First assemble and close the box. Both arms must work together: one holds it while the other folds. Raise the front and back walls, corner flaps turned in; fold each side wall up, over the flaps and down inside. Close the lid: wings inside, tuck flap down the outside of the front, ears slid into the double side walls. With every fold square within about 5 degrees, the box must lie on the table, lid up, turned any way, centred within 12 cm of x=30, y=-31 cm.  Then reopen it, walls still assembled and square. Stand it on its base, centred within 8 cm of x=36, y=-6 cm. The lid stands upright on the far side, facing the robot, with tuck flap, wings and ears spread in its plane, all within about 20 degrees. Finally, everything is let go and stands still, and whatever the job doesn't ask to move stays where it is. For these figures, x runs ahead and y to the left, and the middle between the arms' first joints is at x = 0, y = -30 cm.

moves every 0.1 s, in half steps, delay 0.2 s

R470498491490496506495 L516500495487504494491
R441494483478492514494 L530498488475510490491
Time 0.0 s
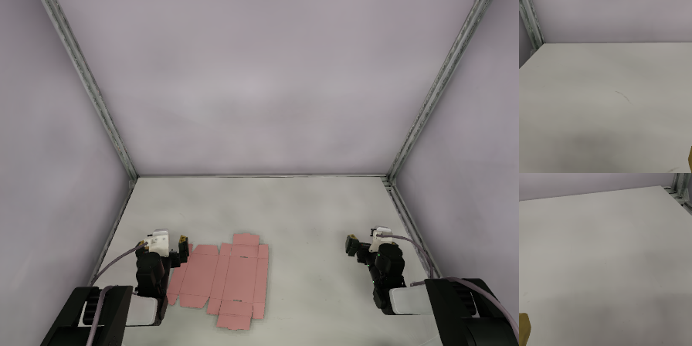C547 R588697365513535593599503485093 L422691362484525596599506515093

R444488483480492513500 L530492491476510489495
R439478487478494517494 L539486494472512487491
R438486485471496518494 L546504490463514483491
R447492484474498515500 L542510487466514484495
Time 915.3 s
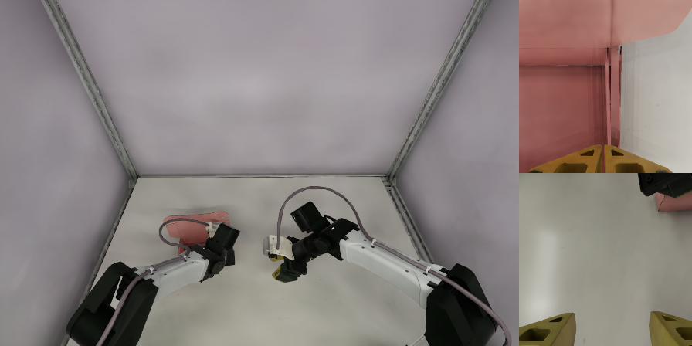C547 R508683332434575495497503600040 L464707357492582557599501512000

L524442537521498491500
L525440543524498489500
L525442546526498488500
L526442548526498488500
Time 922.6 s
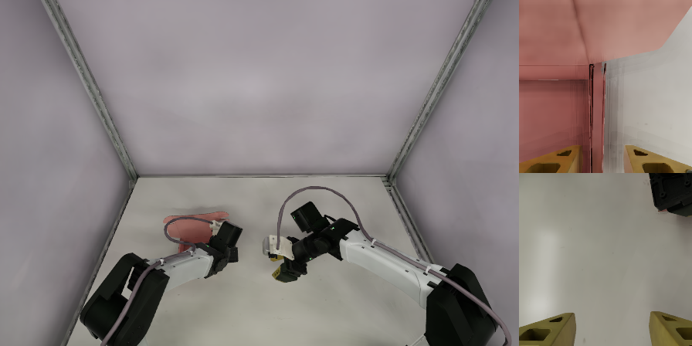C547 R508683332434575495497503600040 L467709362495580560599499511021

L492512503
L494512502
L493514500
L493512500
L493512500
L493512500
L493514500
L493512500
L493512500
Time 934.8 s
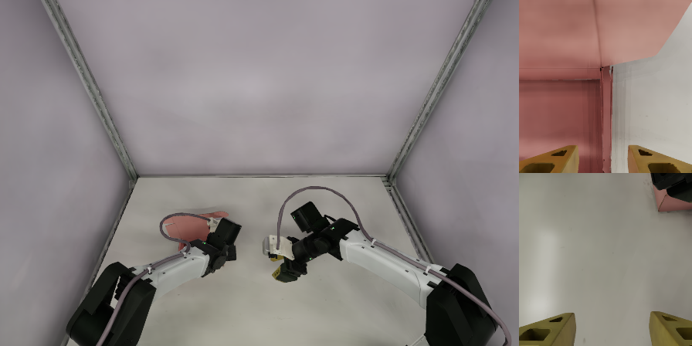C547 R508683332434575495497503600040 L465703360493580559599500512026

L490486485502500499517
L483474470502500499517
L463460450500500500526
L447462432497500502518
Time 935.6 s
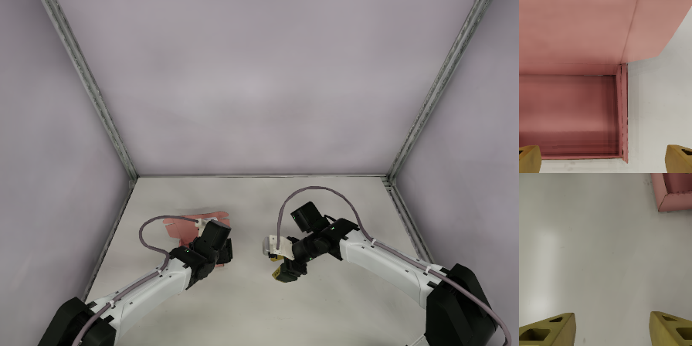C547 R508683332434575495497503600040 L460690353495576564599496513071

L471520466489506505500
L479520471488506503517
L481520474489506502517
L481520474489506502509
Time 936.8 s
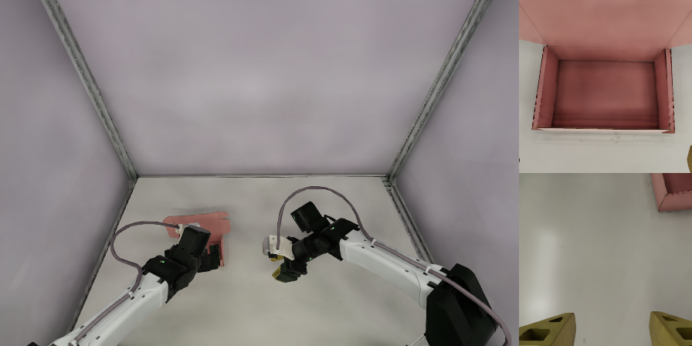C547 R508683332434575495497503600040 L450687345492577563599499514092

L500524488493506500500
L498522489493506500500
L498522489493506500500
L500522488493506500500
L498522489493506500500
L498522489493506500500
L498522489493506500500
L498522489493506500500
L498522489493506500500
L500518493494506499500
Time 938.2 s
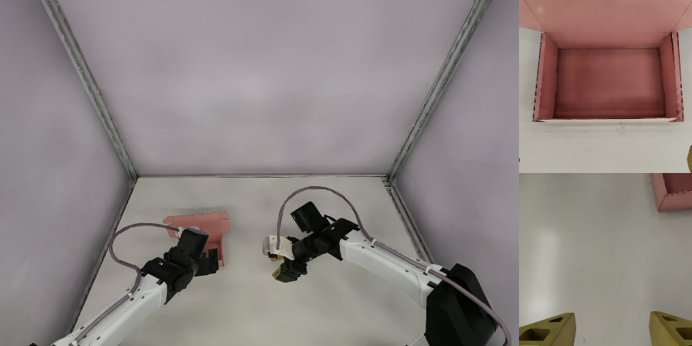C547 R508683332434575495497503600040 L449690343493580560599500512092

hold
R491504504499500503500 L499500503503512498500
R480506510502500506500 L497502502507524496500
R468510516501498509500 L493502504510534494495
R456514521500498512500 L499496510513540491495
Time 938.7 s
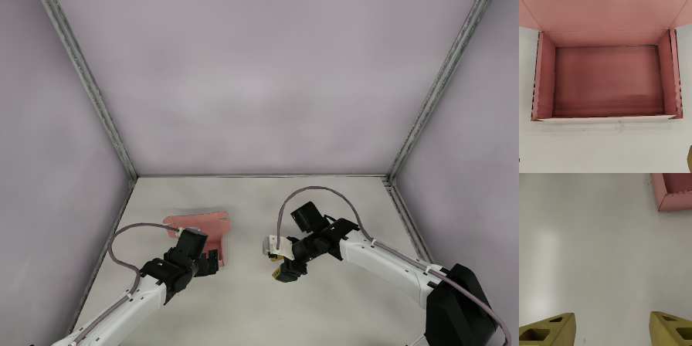C547 R508683332434575496497503600040 L448690343495580560600500509092

R445514526498498515500 L505494516518546491494
R436508529499498517500 L508492516520548490494
R423500532501496521500 L508494516520550490494
R416496532504496521500 L509492518520552490494
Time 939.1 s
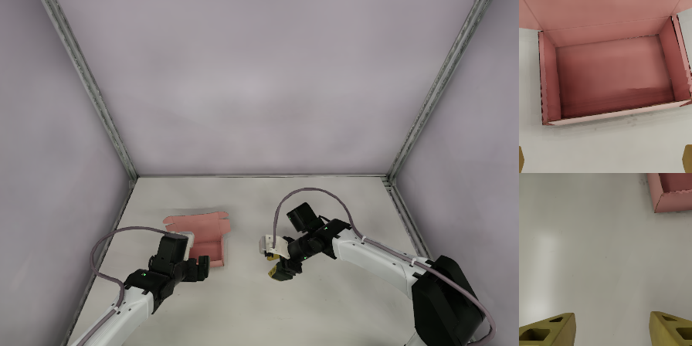C547 R504687335433574495497504600040 L444692341505579561600497495085

R412498533504496521500 L510492520521554489494
R412502533503496519500 L511492517521554489494
R409504532501496521500 L511496517521554489494
R409506532501496521500 L512502516520556490494
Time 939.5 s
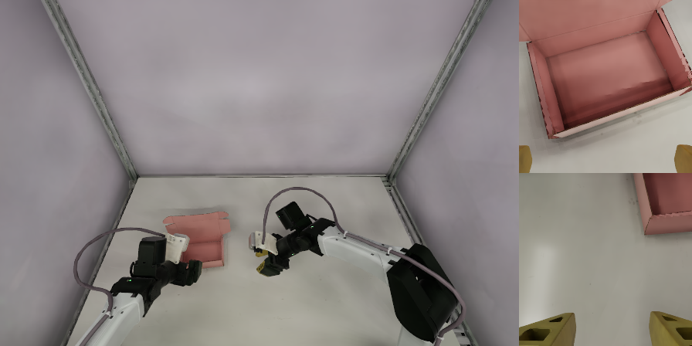C547 R495691340429570494496504600040 L441693342520575563597493477077

R410508529501496521500 L512508516520556490494
R410508527501496521500 L511508514520556490494
R411508524501496521500 L510504515521556489494
R412508523501494521500 L509500518521556489494
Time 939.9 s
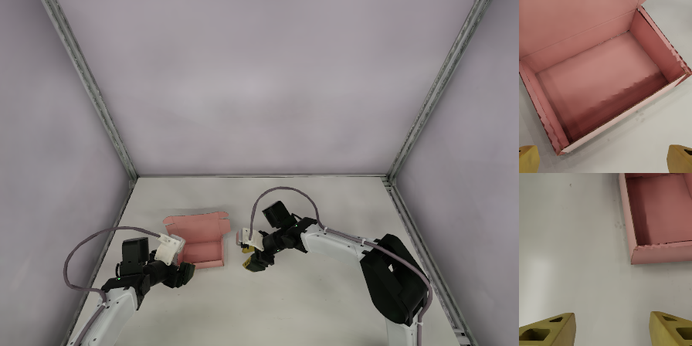C547 R484695345425566493495504600040 L438696343536571561590491457068

R416506521501494521500 L508492523524554489494
R423506516503494519500 L509488525526554488494
R442500509501496516500 L514488515519542488494
R445498507501496516500 L514494507513540487494
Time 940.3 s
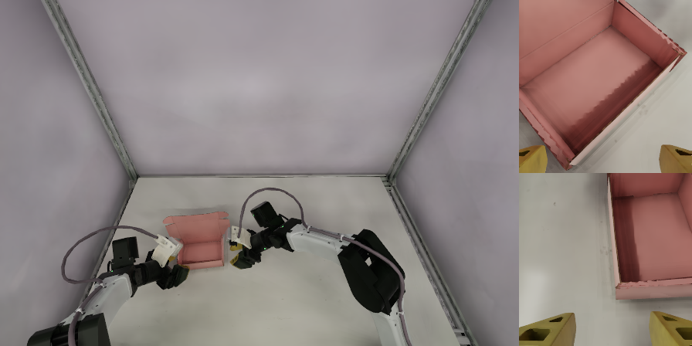C547 R474700349422561492493504600040 L437699345551566555578491438060

R447498506501496516500 L514496503510538486494
R448498505503496515500 L509498503509534487494
R452502502501496513500 L512502500507532486494
R455500500500494514500 L515500497505532485494
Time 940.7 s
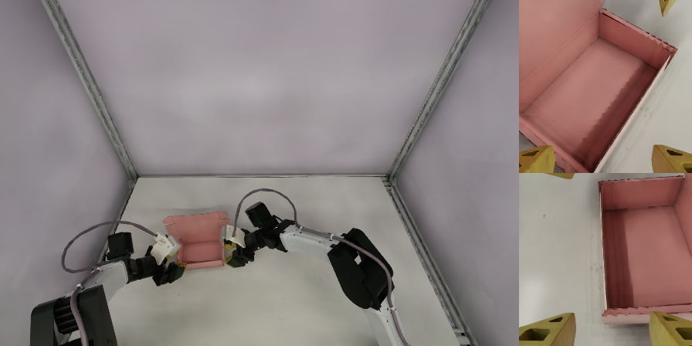C547 R469702351419558492493504600040 L436699347561562550566496425051

R456496502501494516500 L513500499504530483494
R464496499501496513500 L512498497502524485494
R469492496502496511500 L513500494504528483494
R472490494501496509500 L513502494503534482494
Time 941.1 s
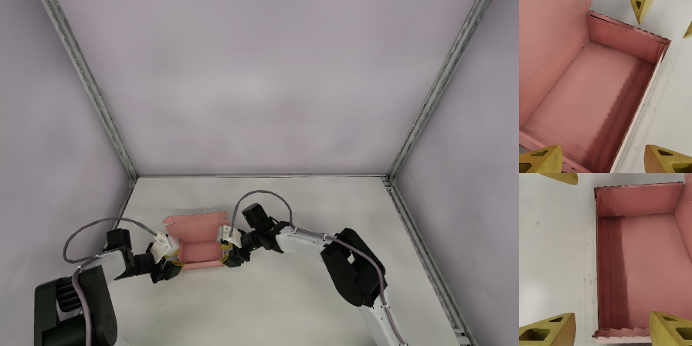C547 R466704352417555491492504600040 L435700349568559544555499416043

R474490493501496509500 L509504496501536480494
R474492493501496509500 L512502492501536480494
R477492493502496506500 L516498485499526479495
R477494493502496506500 L520492480495516482500
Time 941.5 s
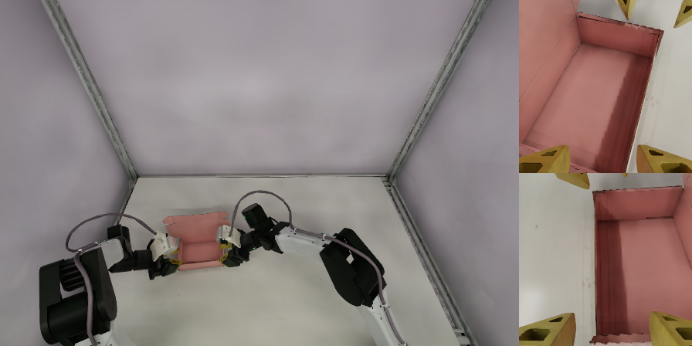C547 R465703353416554491492504600040 L434702351574557535541502409034

R477494493502496506500 L519490481493506481500
R478494492502496506500 L517490486491502482500
R478494492502496506500 L515492490491500482500
R478494492502496506500 L513492491489500483500
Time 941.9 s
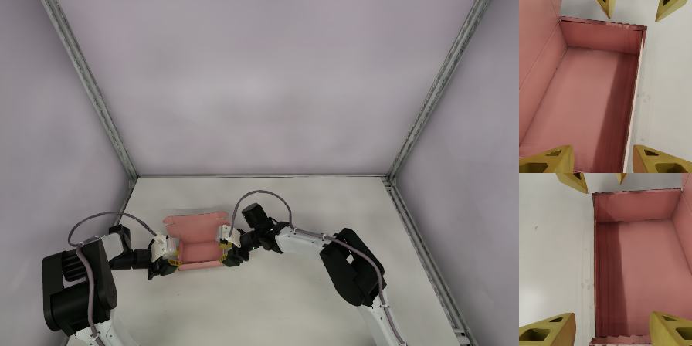C547 R465703353416554491492504600040 L435703350578556530533504406031

R478496492502496506500 L513492491489500483500
R477494493502496506500 L513492491489498483500
R480496494500496504500 L512492492489498483500
R483496496 L512492492489498483500
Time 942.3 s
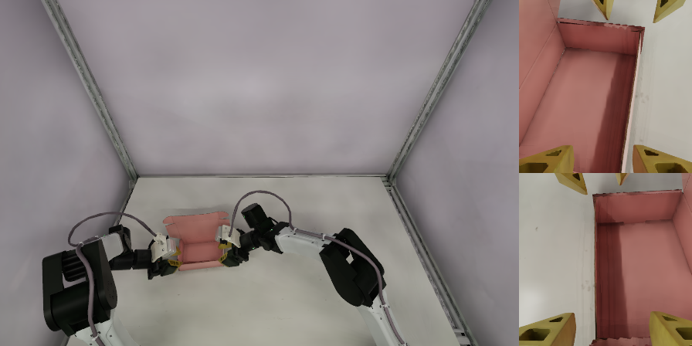C547 R465703352416554491491503600040 L435702349578555530532505405031

R486496497 L512492492489498483500
R488498496 L512492492489498483500
R488500496 L512492492489498483500
R488498496 L510494494490498485500
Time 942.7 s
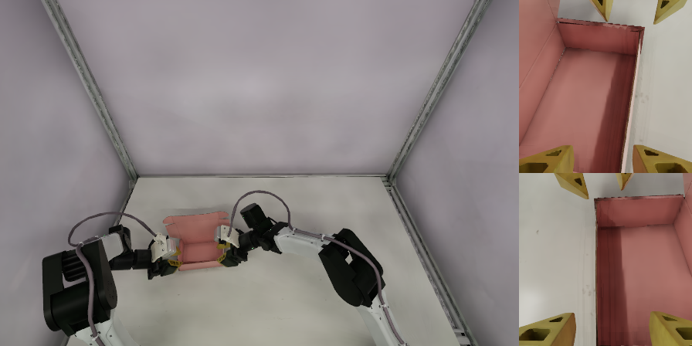C547 R464703352416553491491503600040 L435702349578555529532505405031

R488498496 L508498495492498488500
R488498496 L505498497494500494500
R488498496 L503498498495500496500
R488498496
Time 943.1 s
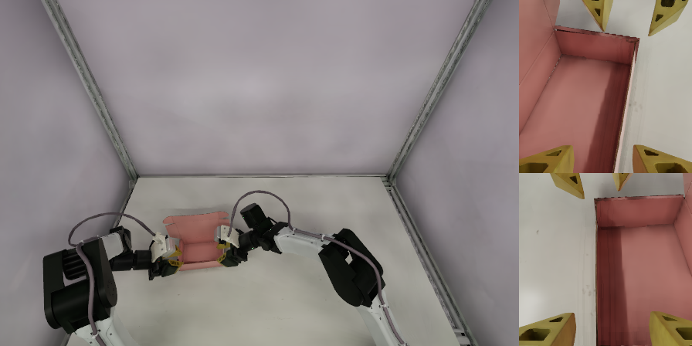C547 R464703352416553491491503600040 L436702349581552528533500406031

R488500496
R492500498
R494500499
hold
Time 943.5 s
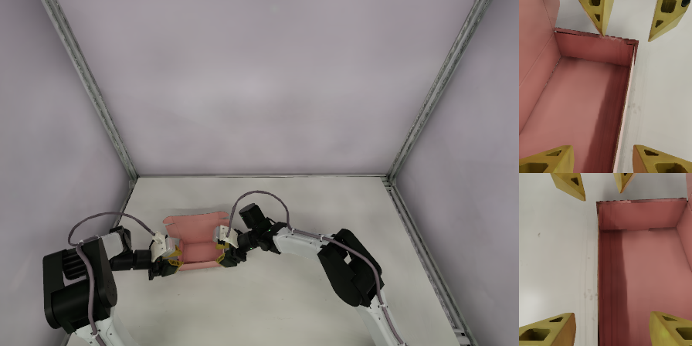C547 R463703352416553490490503599040 L436701349581551528533499406031

hold
hold
hold
L500500500497484502495
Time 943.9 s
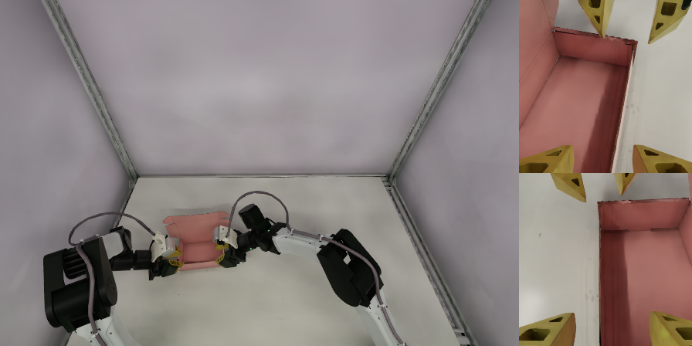C547 R462703352416553490490504599040 L437701348582551528533498406031

L498498501493470504495
L497494502491458508494
L489484516494452513494
L481482526495448518494
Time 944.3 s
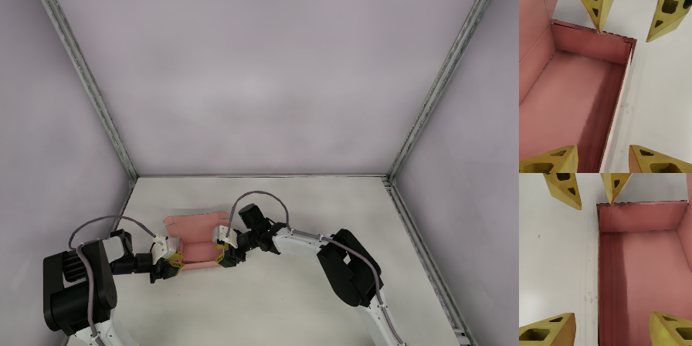C547 R462703352415552490490503599040 L437702346580551530540492409026

L481490529493446519494
L479492530491444520494
L476492532493442519494
L469492537494440520494
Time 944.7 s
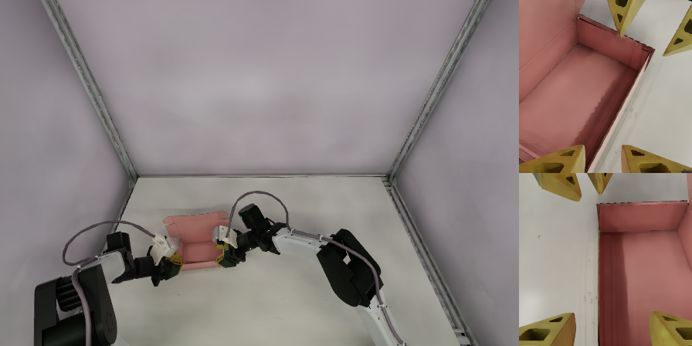C547 R462703352415552490490503599040 L437700346570557543559487421017

L467492538496438519495
L465494539497438521495
L464494540497436521495
L462494541500436522495
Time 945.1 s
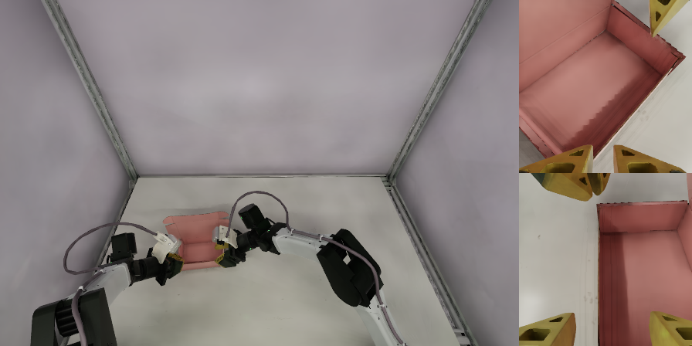C547 R462703352415552490490503599040 L437701347555565552577484438008

L462492541501434521500
L461492539502434522500
L458488539504432521500
L457484540507432522500
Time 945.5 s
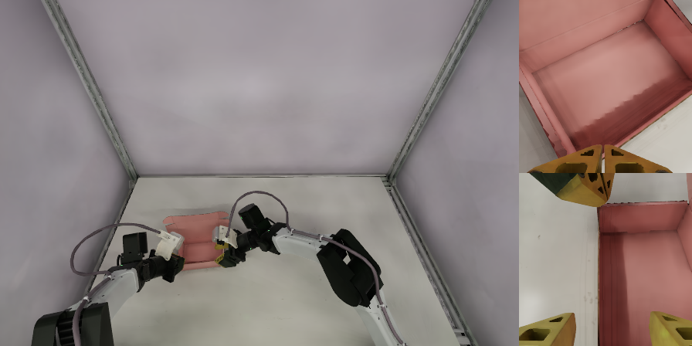C547 R462703352415552490490503599040 L436703349538574555590485459000

L457482540507432522500
L457478540510432522500
L458474541510430522500
L459472543512442519500
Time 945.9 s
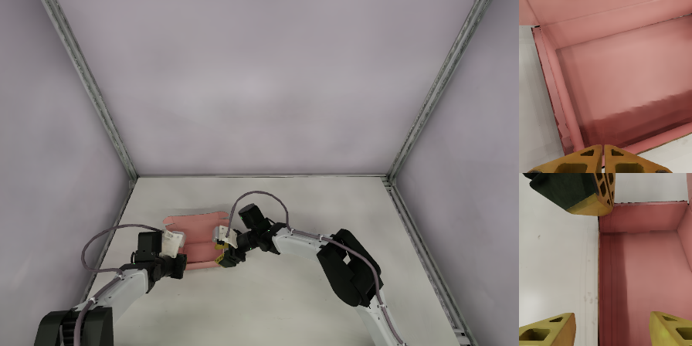C547 R462703352415552490490503599040 L435706349518582555598489483000

L459474540512454516500
L459478533516466514500
L467478530515476512500
L474476531516482511500
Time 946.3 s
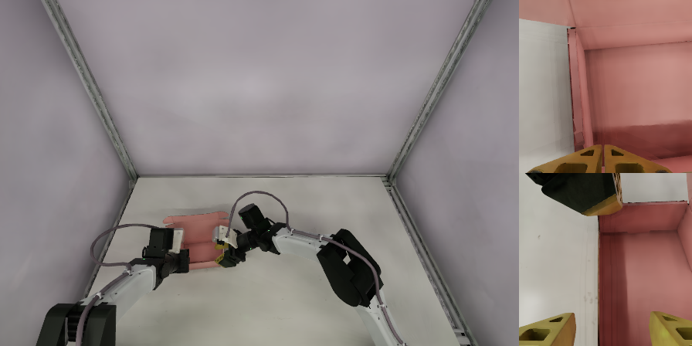C547 R462703352415552490490503599040 L434706351504584555600494502000

L479474530516486511500
L481472529518486510500
L481472529518488510500
L482472531518488510500
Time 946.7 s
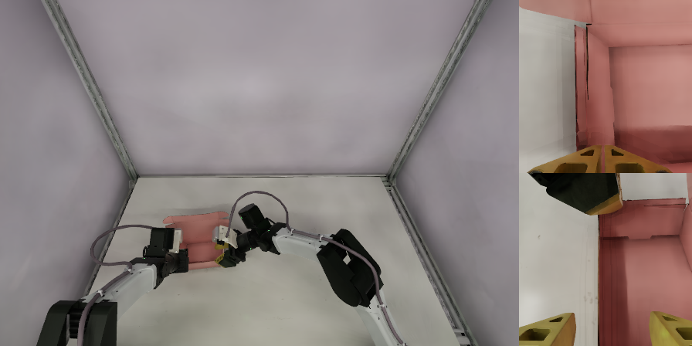C547 R462703352415552490490503599040 L432707351500584554600495507000

L482472531518488510500
L482472531518488510500
L482472531519488511500
L482472531519490511500
L482472531519490511500
L482472531518490510500
L482472531518490510500
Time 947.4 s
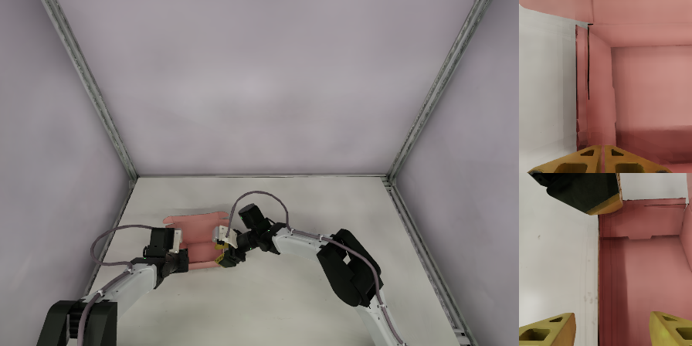C547 R462703352415552490490503599040 L432707351500584554600495508000

L482472531518490510500
L483472530518490510500
L482472531518490510500
L483472530518490510500
L485472529518490510500
L486472530517492508500
L486472530517492508500
